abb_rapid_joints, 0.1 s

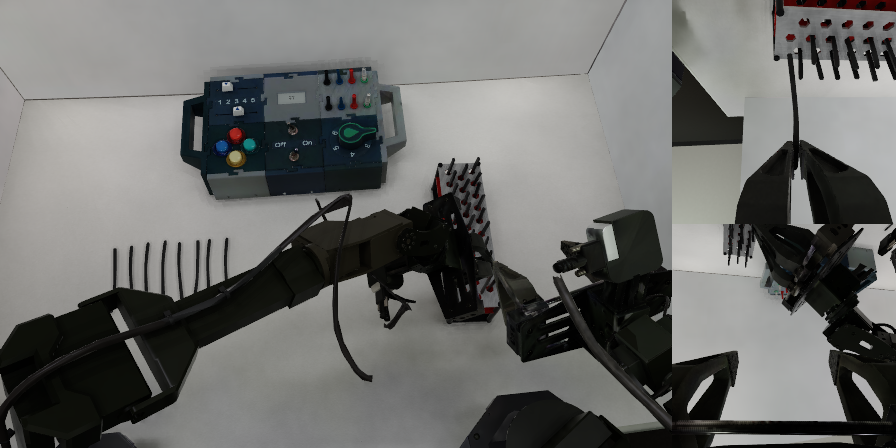R joints 31 -72 46 -17 63 20, 168 -247 385, 79 22 -57, -23 97 6, 71. L joints -60 25 -4 -31 34 -131, 228 -250 218, 3 -67 -74, 100 0 4, 3. Camera -31 -39 931, 43 -2 -90, -9 -100 -2
T_ROB_R: MoveAbsJ [31.2,-72.4,46.5,-16.7,63.1,20.5], vmax, fine, tool0;
T_ROB_R: g_MoveTo 71.2;
T_ROB_L: MoveAbsJ [-60.3,24.7,-3.6,-31.4,34.3,-131.0], vmax, fine, tool0;
T_ROB_L: g_MoveTo 2.9;

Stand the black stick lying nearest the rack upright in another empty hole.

T_ROB_L: MoveAbsJ [-60.5,25.1,-2.4,-32.1,32.5,-129.7], vmax, fine, tool0;
T_ROB_L: g_MoveTo 0.0;
